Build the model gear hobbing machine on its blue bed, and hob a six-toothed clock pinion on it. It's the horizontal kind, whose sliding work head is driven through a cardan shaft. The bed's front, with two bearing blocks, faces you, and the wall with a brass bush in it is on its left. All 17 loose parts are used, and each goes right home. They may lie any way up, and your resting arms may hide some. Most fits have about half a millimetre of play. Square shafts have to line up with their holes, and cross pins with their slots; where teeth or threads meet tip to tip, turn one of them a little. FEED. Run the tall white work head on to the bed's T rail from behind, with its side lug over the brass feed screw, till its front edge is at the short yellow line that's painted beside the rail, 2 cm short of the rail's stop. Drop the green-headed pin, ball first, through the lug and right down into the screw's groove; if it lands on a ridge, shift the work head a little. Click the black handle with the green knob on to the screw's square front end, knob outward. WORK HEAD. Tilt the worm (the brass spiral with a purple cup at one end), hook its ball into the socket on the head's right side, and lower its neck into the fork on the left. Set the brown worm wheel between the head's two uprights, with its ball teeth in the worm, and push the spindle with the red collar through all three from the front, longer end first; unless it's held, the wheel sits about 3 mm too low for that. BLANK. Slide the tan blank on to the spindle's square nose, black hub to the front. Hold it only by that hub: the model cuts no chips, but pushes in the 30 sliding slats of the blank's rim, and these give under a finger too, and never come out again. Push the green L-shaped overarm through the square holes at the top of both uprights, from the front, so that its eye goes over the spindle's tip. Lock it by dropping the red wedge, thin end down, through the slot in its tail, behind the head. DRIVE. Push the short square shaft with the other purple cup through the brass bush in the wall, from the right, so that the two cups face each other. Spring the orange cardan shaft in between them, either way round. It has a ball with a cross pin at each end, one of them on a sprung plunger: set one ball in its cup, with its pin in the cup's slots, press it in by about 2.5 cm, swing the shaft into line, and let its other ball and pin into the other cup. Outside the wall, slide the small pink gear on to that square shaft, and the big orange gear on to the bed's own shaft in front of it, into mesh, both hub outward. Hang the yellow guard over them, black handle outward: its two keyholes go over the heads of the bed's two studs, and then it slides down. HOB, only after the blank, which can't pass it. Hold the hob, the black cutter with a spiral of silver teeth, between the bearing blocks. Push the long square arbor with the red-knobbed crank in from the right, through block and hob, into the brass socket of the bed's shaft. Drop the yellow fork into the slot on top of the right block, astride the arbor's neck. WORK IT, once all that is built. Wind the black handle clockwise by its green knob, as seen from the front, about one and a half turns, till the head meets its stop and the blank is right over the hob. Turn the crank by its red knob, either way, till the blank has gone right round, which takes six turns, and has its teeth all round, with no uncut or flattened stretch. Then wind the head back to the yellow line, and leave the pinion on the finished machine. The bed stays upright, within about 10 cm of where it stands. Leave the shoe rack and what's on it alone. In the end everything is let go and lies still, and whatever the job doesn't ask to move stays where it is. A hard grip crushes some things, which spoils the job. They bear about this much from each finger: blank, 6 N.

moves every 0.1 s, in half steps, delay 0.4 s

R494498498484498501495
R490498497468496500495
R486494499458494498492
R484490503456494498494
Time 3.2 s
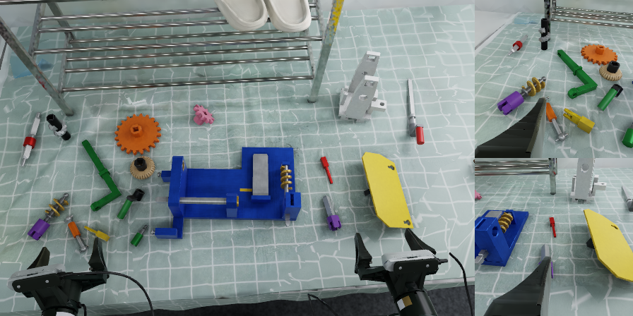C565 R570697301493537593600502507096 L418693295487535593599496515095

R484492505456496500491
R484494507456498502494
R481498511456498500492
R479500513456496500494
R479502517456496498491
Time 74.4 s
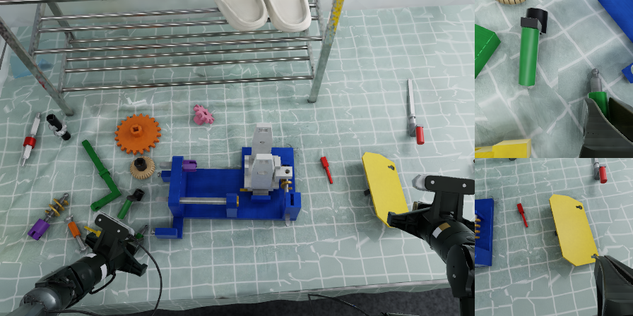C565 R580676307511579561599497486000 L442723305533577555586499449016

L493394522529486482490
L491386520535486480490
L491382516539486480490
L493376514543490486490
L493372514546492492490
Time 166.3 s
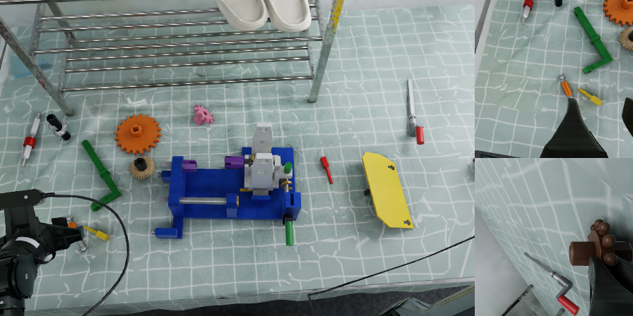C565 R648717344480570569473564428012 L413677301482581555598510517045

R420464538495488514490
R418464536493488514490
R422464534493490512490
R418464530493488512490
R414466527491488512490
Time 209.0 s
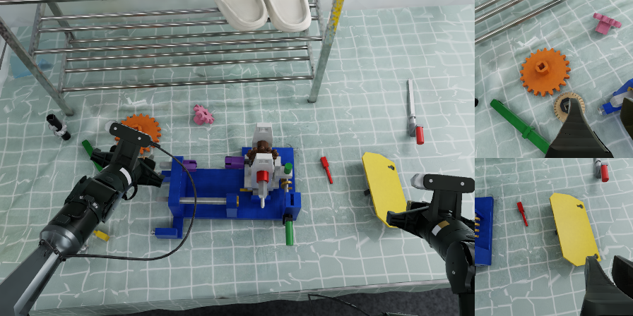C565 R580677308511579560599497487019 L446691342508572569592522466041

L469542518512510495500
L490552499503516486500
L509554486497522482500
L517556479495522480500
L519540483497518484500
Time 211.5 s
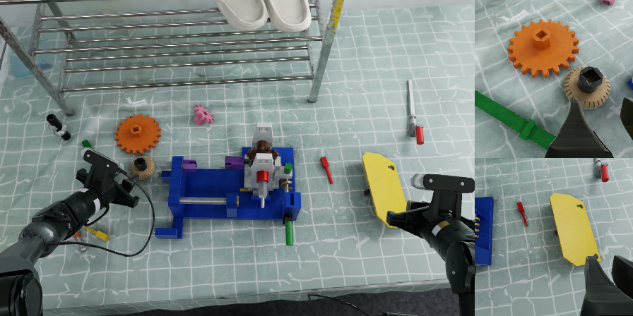C565 R580677308511579560599497487019 L436712340531567568588507454041

hold
L500498504494488502495
L500496506486474503495
L496490508482460501500
L491478514486454501500
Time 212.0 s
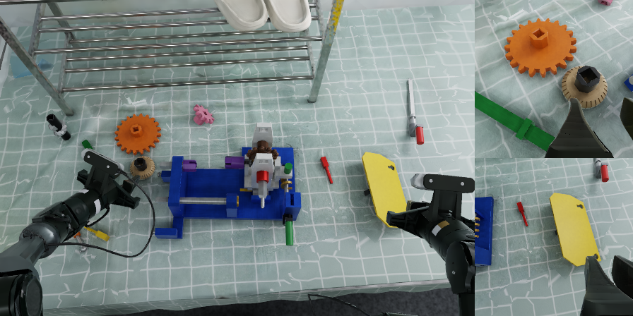C565 R580677308511579560599497487019 L436712340531566568588506454041

L483468519492450498500
L477464525498448496500
L468462528500448496500
L464462530502448496500
L462462530502448494500
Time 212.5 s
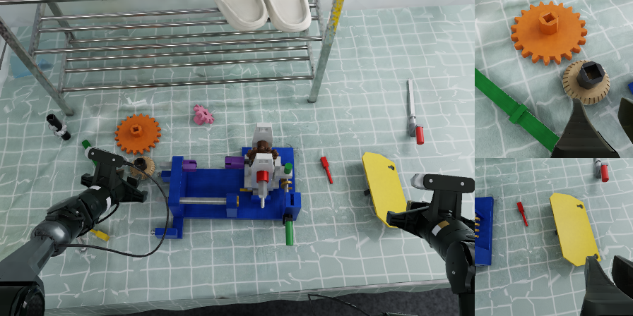C565 R580677308511579560599497487019 L437713340519574565596501472037

L460464528504448492500
L461468526503450490500
L459472522501450490500
L461478518499452490500
L463482514497452488500
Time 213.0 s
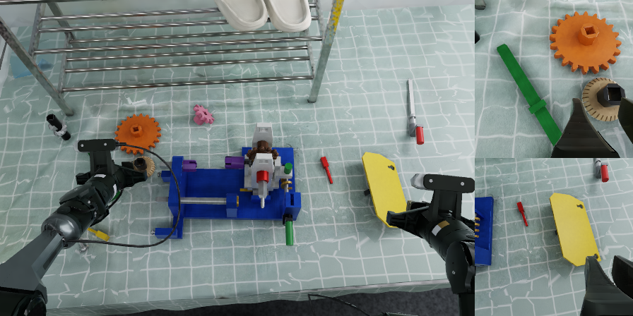C565 R580677308511579560599497487019 L432708344499575566600497506037

L463488510495450488500
L462490506493450486500
L468494502491452483500
L472496501491454483500
L480498497489458481500
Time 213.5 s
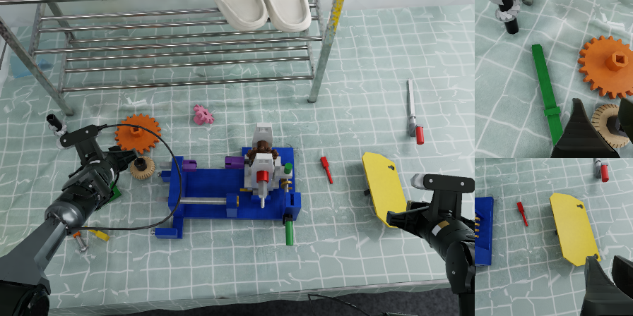C565 R580677308511579560599497487019 L425705348484576563592488538037

L482500495487460481500
L488502493485462479500
L494504492483462477500
L500506492481464475500
L507506490481466473500
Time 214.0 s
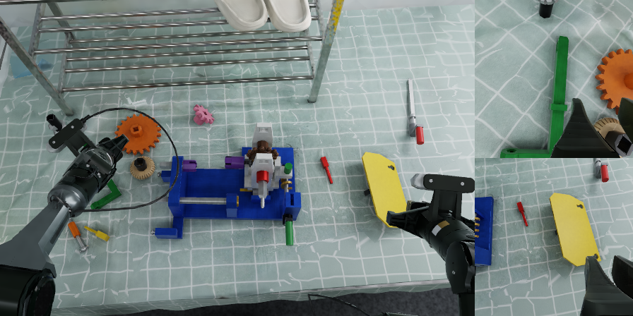C565 R580677308511579560599497487019 L421705348476583551574481565037

L515506489480468471500
L521506489480470471500
L527504489480472469500
L530504492480474467500
L534502492478476465500
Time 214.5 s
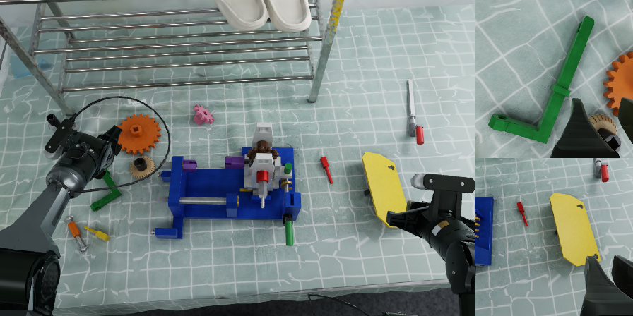C565 R580677308511579560599497487019 L422708347482592535550478584037

L538500494478478463500
L540498494478482461500
L542496496480484461500
L538496498480484461500
L534494500480486459500
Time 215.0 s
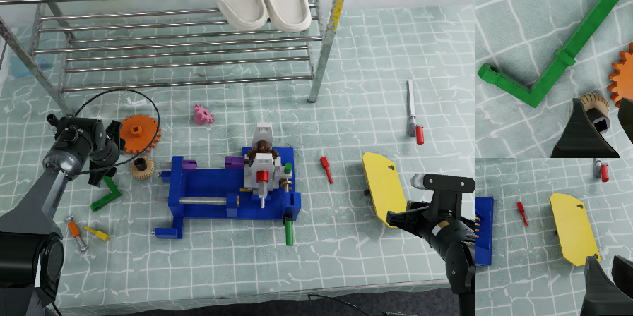C565 R580677308511579560599497487019 L428710346499598520528481594037

L524498501480486459500
L516502503482488457500
L512506509484488457500
L511506513486488455500
L516512509492494470500
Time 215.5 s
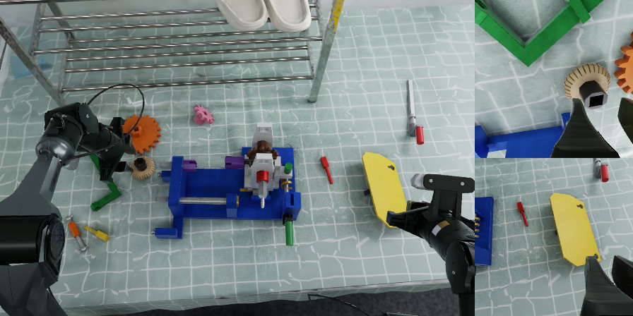C565 R580677308511579560599497487019 L436711346524597509510489599037

L518514505495498482500
L518514501496502492500
L516512499
L514512499
L514512499
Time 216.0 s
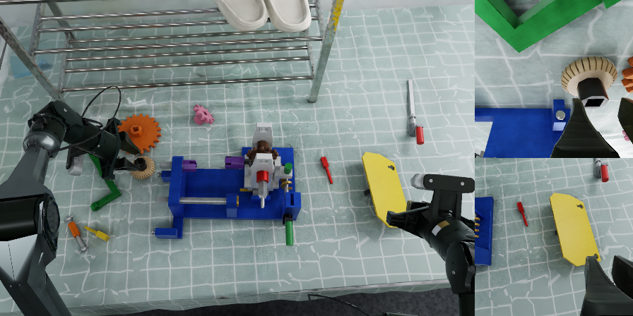C565 R580677308511579560599497487019 L439715349548587504497497600037

L514512497
L506508496
L496506494496502502500
L496502494
L498500494
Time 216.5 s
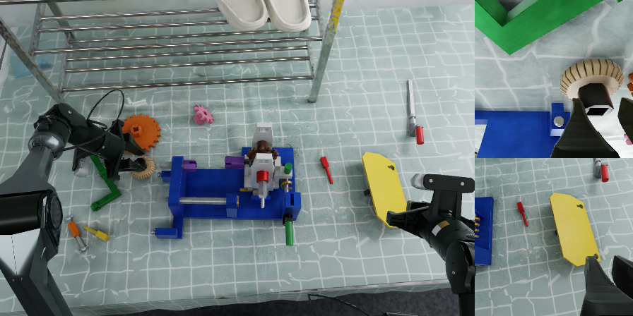C565 R580677308511579560599497487019 L440718349550586503497498600037

L498498494
L498496494
L500496496
L502496496
L502496498
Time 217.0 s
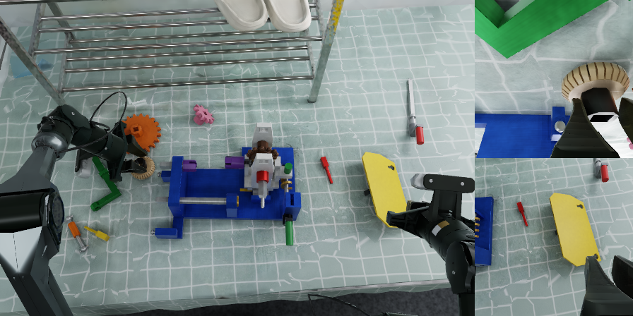C565 R580677308511579560599497487019 L441720349550587503497499600037

hold
hold
hold
hold
L500498500502500500492
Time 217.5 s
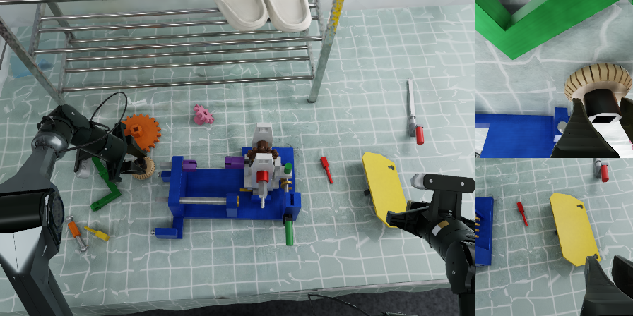C565 R580677308511579560599497487019 L441720348550587501498500600037

L500498500502500500492
hold
hold
hold
hold
hold
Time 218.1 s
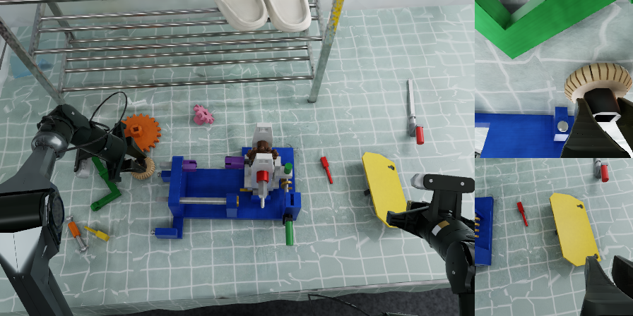C565 R580677308511579560599497487019 L441720348550587501498500600030

hold
hold
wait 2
L500500502500498500495
L500500502500498500495
hold
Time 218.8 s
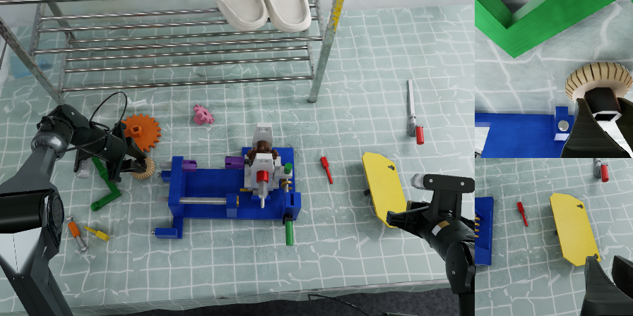C565 R580677308511579560599497487019 L441720348550587501498500600030

hold
hold
hold
L506452496506502500500
L514404493512504501500
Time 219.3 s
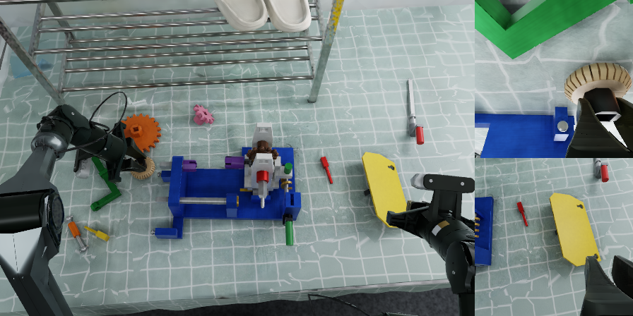C565 R580677308511579560599497487019 L441720348549587502498499600026

L531374490524512499500
L543368484534518498500
L549378481540524498500
L553388475540524498500
L561410481540524498500
L569424488540524496500
L574438496542524494500
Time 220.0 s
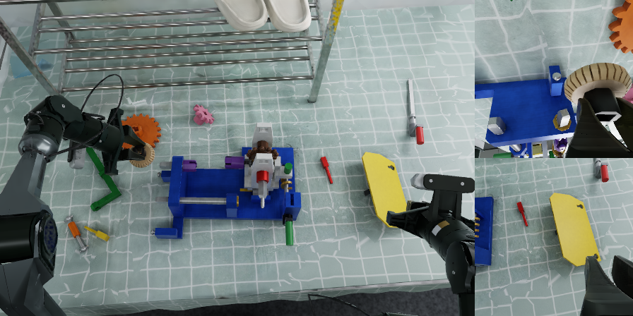C565 R580677308511579560599497487019 L445700348549586513503483599026

L578444498542524492500
L580448500542522492500
L582452500542520492500
L558464503530512496500
L558464501530512494500
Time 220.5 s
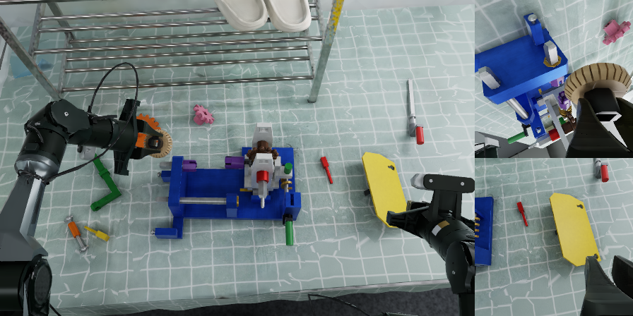C565 R580677308511579560599497487019 L459683344555579527518457588026

L564462497534512494500
L550466501530510496500
L558464495532510494500
L564460493536510494500
L552466495530506494500
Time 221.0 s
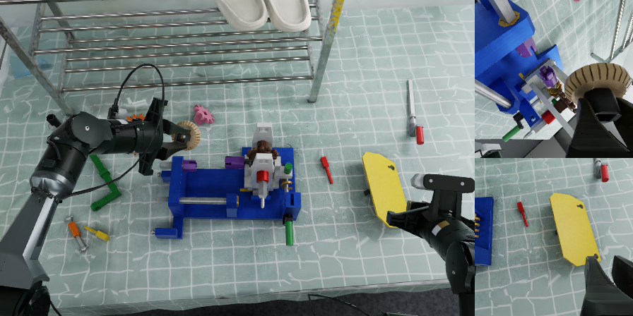C565 R580677308511579560599497487019 L473676343562569537526437573026

L557464489534506494500
L563462485538506494500
L551468489532504498500
L551470481534502500500
L556470471538498500500
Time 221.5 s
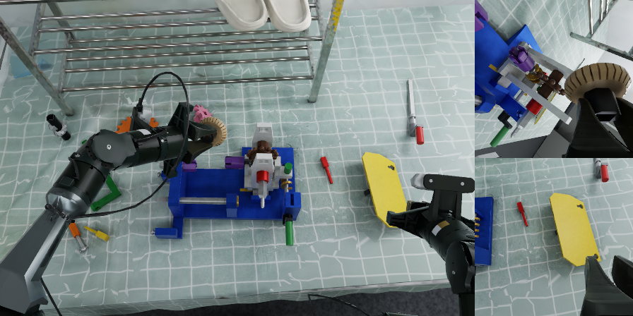C565 R580677308511579560599497487019 L486670341568557546528422556026

L541478478532498502500
L534488468532494508500
L530498458535490514500
L523516445535488524500
L511530441534488534500
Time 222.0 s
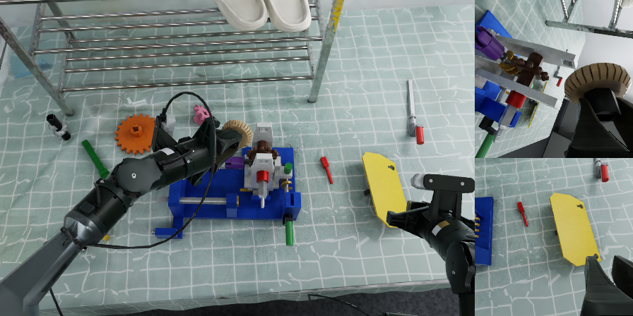C565 R580677308511579560599497487019 L499665335571545555529411535026

L493544444528486542500
L481554447522484545500
L484534469514490531500
L484532471514492533500
L486540465514494537500
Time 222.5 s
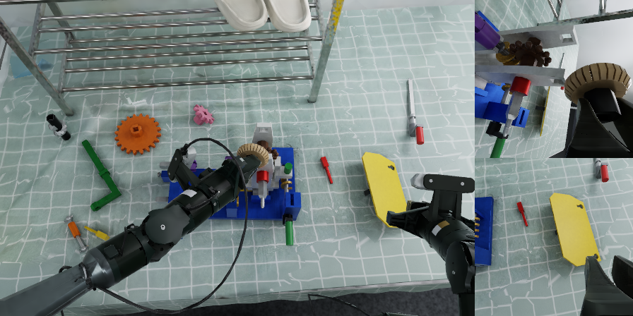C565 R580677308511579560599497487019 L505669324562541567540410518026

L494550460518494543500
L502556460520494545500
L522552463526496541500
L536544466528498536500
L535530476527498525500
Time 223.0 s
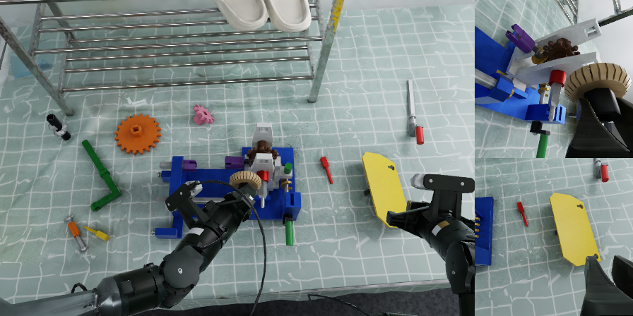C565 R580677308511579560599497487019 L502677314547546575560421512026

L533522486521500513500
L528520494516500505500
L526520497512500503500
L524518497510502501500
L522514499508502500500
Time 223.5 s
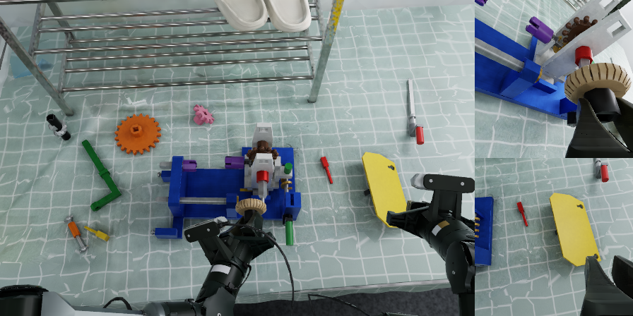C565 R580677308511579560599497487019 L505689306533546582578438503026

L520510499508502500500
L518508499508502502500
L518508499508502500500
L518508499508502500500
L516504501506502500500
